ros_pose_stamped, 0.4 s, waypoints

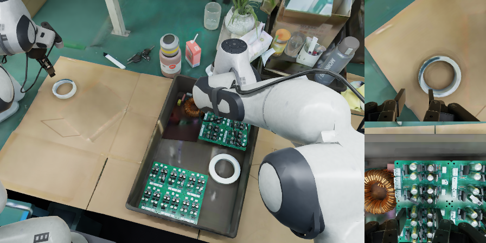R 604 -48 83, 1 0 -100, -2 -100 0, 48. L 607 646 98, -1 4 -100, -56 -83 -3, 38. Camera 76 -46 974, 45 11 -89, 25 -97 0
right_pose: {position: {x: 0.6042, y: -0.0482, z: 0.0827}, orientation: {x: -1.000, y: 0.011, z: -0.004, w: 0.001}}
right_gripper: {position: 0.0480}
left_pose: {position: {x: 0.6070, y: 0.6460, z: 0.0978}, orientation: {x: -0.956, y: 0.294, z: 0.009, w: 0.016}}
left_gripper: {position: 0.0381}

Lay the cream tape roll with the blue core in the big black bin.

right_pose: {position: {x: 0.6091, y: -0.0491, z: 0.0751}, orientation: {x: -1.000, y: 0.001, z: 0.001, w: 0.002}}
right_gripper: {position: 0.0080}
left_pose: {position: {x: 0.6103, y: 0.6411, z: 0.0665}, orientation: {x: -0.956, y: 0.295, z: 0.001, w: -0.002}}
left_gripper: {position: 0.0382}
